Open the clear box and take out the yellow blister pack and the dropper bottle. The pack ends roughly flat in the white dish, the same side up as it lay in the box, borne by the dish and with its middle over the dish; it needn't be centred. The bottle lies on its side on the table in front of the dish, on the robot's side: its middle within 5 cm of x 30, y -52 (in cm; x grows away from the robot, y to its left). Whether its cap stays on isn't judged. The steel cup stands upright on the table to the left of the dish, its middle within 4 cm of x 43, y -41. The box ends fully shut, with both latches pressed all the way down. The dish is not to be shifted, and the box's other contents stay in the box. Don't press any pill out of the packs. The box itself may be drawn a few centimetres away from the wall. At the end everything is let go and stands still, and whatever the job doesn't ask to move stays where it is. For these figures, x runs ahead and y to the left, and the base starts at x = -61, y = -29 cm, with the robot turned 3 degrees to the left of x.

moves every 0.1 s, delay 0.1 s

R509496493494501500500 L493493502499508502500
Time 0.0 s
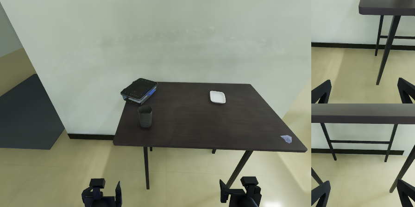C538 R578657327500536593600500500089e571648168 L453657326499536593600500501089e458647167 E500538

R517492486489501500500 L486486505498516503500
R523486483487501500500 L478481507498518505494
R513490490493500500500 L480481508500512506494
R512492489493500500500 L487481508500514504500
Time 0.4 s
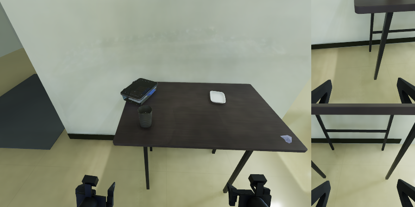C538 R584655323502549587600501497089e573648169 L448655327513540590599503484085e444646169 E500538

R515492486489500501500 L489482507499517503500
R521488483487500501500 L480479508498519505500
R523485484487501500500e601480501 L473477511499519507493
R520486485487500500500e640462503 L479478509498521506493e430479527
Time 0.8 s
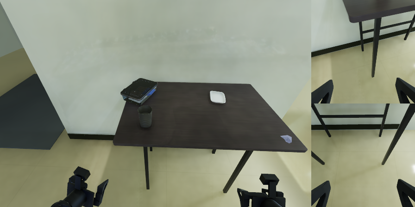C538 R591653316502562579600502495089e578647169 L444649329531543585593505464082e425644175 E500538

R523487479483500499500e665445506 L478478509498522506492e433475528
R532487472478500498500e674430512 L478478509498521506500e435472530
R527490472479500498500e660429513 L481481509499515505500e452478524
R531488468474500498500e664416520 L481480508499516505500e454475525
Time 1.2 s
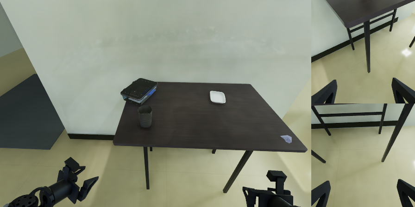C538 R594650315502565576600504494089e598644170 L438644331548548574581507442073e405636183 E500538

R534485464471500498500e663405526 L481479508499518505500
R537482461467500498500e660396532 L478479509499519505492
R539479458464500498500e655387537 L477478510499520506492
R540476456461500498500e662362546 L476477510499519506492
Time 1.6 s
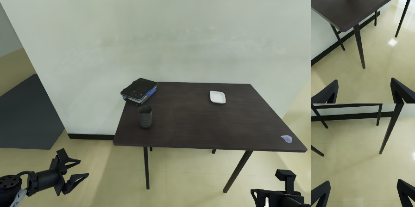C538 R600648312502572570600505493089e619635170 L432639332562553558564508424068e388626193 E500538

R540472454459500498500e668328558 L477476510498519506500
R539468452457500499500e664305566 L478476509498519505494
R538465451455500499500e647303565 L478474510499519505500
R536458449457499501500e622318550 L477475511499518505494
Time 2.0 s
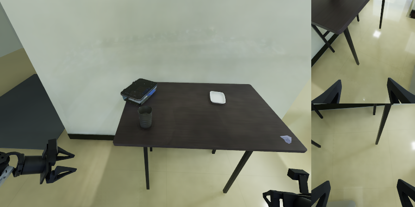C537 R607646307502579561600504491089e637620173 L423634334572558538541508409060e375613205 E500538

R526460455459501500500e607325555 L485479508500510503500
R525459457464500502500e583350541 L485474509501509503500
R515470463467501501500e569367543 L492480504501507502500
R511477469472501500500e553387539 L493486504500506502500
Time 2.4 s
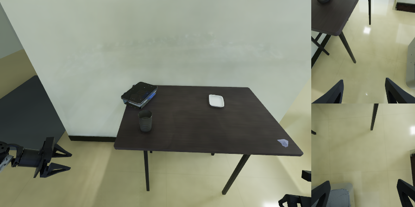C538 R614645300502589546599503489089e653602175 L417638334575561525526507404056e370609212 E500538

R510474471477501502500e533412522 L488479506500509502500
R506481478482501500500e523428521 L491481505499508502500
R510478482489501501500e507452502 L485475509500510503500
R505484488494502499500 L489477507502507502500
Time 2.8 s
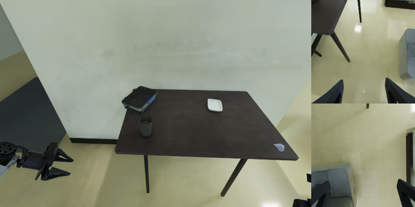C537 R618647288502597526599502487089e663586177 L413646330576563515516505401056e369608213 E500538

R504485493497503499500 L491481506501505502500
R504477493497502502500 L489480506500509502493
R504476496497503500500 L493485504499508501493
R507471496499502501500 L488478509500510502500e501463525
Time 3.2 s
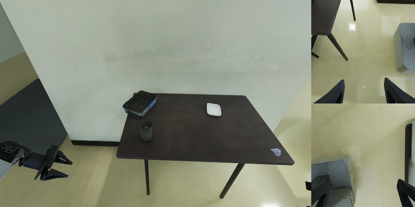C537 R621651288502598520599501484089e663584179 L412653336575566505504504400051e371609225 E500538

R502481493496503500500 L491479507501507501500e499460518
R502481496497503499500 L490480506501507502500
R505477495498502501500 L484475508501509503500
R503477497497503499500 L489480506500507502500
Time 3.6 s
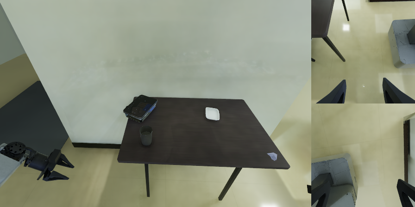C538 R624660287501599517599502483089e666590180 L410665334574567498495503400049e375614228 E500538

R505475496498503501500 L492479509501507501500e503463522
R501484494496503499500 L497486504500506500500e501461516
R503478496497503499500 L491484504499507502500
R502484497497502499500 L490478509501504501500
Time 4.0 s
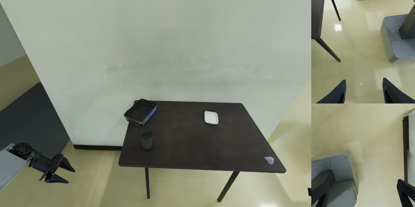C538 R625657285501599515598502479089e664584179 L408667336573568489485500401049e375608237 E500538

R502481496497502500500 L491478510502505501493
R503480497 L493483505501507501493e503466517
R502480497499502500500 L496487502499507501495e501466517
R502484497 L494483505500505501500
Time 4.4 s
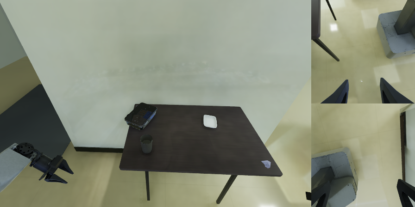C537 R628660282502599511597500477089e666582178 L407672336570569483477499403042e379607241 E500538

R502487497498502500500 L491479510502503501500
R501490497e502480503 L492485507501504501500e501475512
R501489498e502479504 L494489503500504501500e500474512
R501487499499501500500 L497488504501504501500
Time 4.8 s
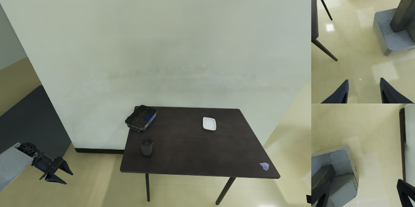C537 R624661280502600509597500475089e662580178 L399674335569570479472498404042e375603244 E500538

R501489499 L494483508502503501500
R501492500 L496488505
R500496500 L498493502e497491504
R499498500 L498496501e496493502
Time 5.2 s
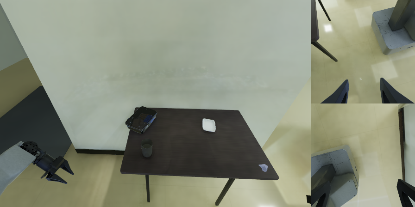C537 R627666284502600509597500475089e665585183 L401679339568570478470499405042e379608249 E500538

R499498500 L498495501
R499498500 L497492504
L498495502
L500498500
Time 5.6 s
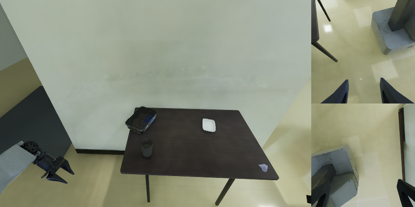C537 R627667284502600509597500475089e665585183 L402679340568570478470500405042e379607250 E500538

hold
hold
hold
L499498500
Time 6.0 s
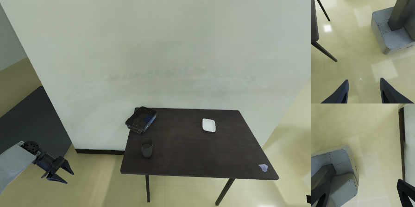C537 R627667284502600509597500475089e665585183 L402679340568570478470499405042e379607250 E500538

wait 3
B505500499
B510500498
B515500497
B519500497
B520500496
B520500496
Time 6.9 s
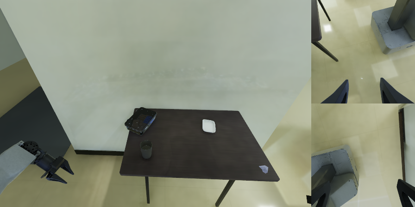C538 R628667281502600508597500475089e666585180 L402679337567570478470499405042e379607247 E500538

B520499496
B520499496
B520499496
B520499496
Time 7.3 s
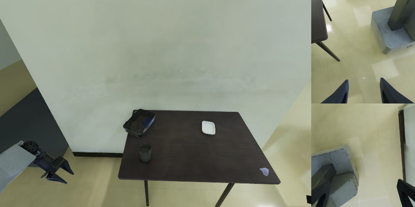C537 R625668280502600508597500475089e663586178 L400680337567570478469499405042e376608247 E500538

B520499497
B520499497
B520499496
B520499496
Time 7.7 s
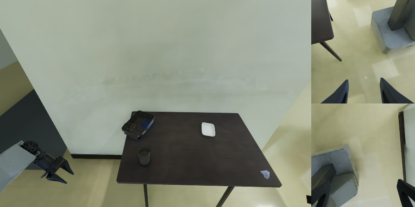C537 R632666283502600508597500475089e670584181 L407678340567570478469499405042e384606250 E500538

B520499496
B520498496
B520498496
B520498497
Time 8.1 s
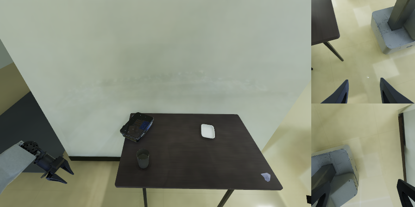C537 R625667282502600508597500474089e663585180 L400680340567570477469499405042e376607250 E500538

B520499496
B520499496
B519499496
B519499497
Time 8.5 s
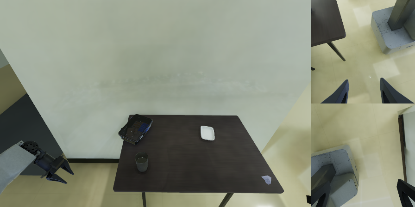C537 R628666282502600508597500475089e666584181 L402678339567570478469499405042e379606249 E500538

B519498497
B520498497
B520498496
B520499496
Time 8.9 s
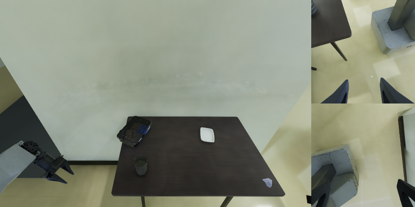C537 R626668283502600508597500475089e665587182 L401681339567570478469499405042e378609249 E500538

B520499496
B520499496
B520499496
B520498496
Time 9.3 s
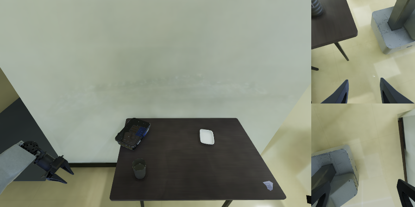C537 R626666282502600508597500475089e664584181 L400678339567570478469499405042e377606250 E500538

B520498497
B520498497
B520499496
B520499496
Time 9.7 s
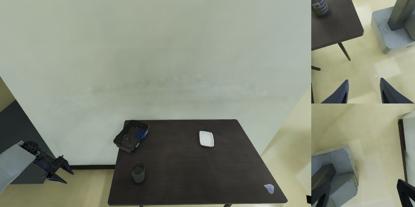C537 R627661284502600508597500475089e664579182 L401674341567570478469499405042e378601251 E500538

B520499496
B520499496
B520499496
B520499496
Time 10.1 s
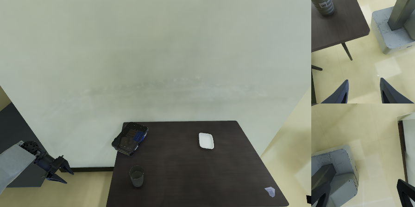C537 R630664288502600508597500476089e669582187 L404676343568570478470499405042e381604253 E500538

B520498497
B520498496
B520498496
B520499496
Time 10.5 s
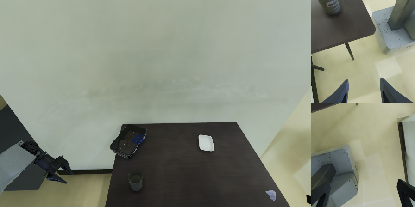C538 R628667281502600508597500475089e666586179 L403680337567570478469499405042e380608247 E500538

B520499496
B520499497
B520499497
B520498497
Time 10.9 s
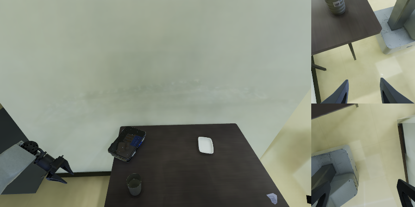C537 R627666283502600508597500475089e665584182 L401678339567570478470499405042e378606249 E500538

B520498496
B520498496
B520499496
B520499496
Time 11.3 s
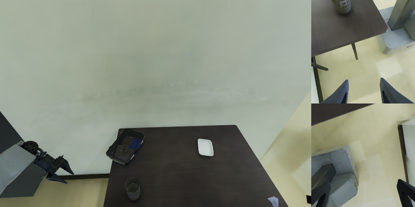C538 R627668281502600508597500475089e665587179 L402681338567570478469499405042e378609248 E500538

B520499496
B520499496
B520499496
B520499496
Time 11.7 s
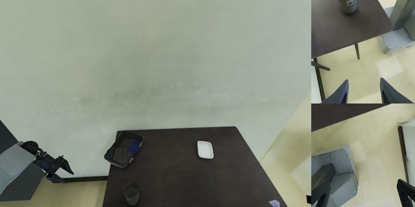C537 R627666286502600508597500475089e665584185 L401678342567570478470499405042e378606252 E500538

B520499497
B520498497
B520498497
B520498496
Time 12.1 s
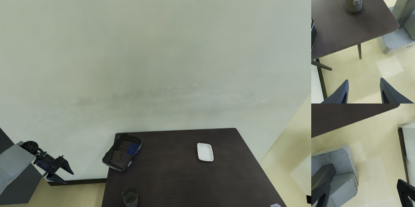C537 R626668282502600508597500475089e663586180 L400681339567570478469499405042e377608249 E500538

B520499496
B520499496
B520499496
B520499496
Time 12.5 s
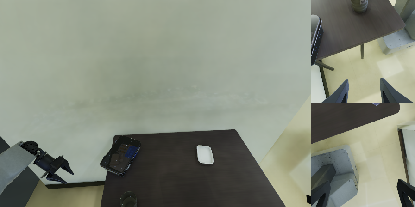C537 R626665280502600508597500475089e664583178 L401677337567570478469499405042e377605247 E500538

B520499496
B520499496
B520498497
B520498497
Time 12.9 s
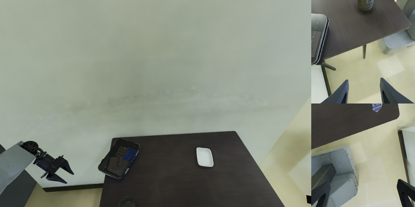C537 R628666284502600508597500475089e666584182 L402678340567570478469499405042e379606250 E500538

B520498496
B520499496
B520499496
B520499496
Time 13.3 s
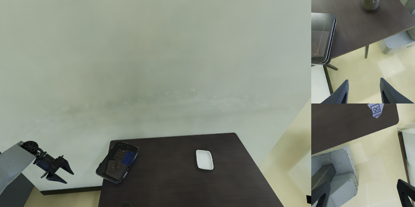C538 R628667281502600508597500475089e667585180 L402680336568570478470499405042e380607246 E500538

B520499497
B520499497
B520499497
B520499496
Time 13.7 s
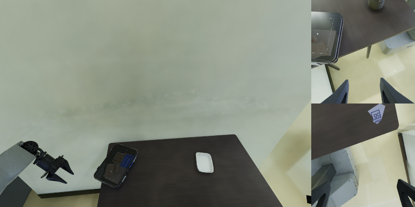C538 R625664279502600508597500475089e663583178 L400677337567570478469499405042e377605247 E500538

B520498496
B520498496
B520498496
B520499496
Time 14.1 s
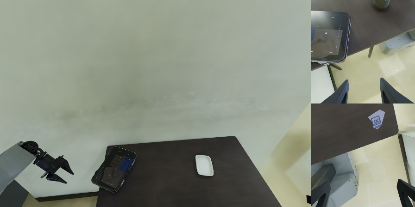C537 R627664282502600508597500475089e664583180 L402677339567570478469499405042e378604250 E500538

B520499496
B520499496
B520499496
B520499497
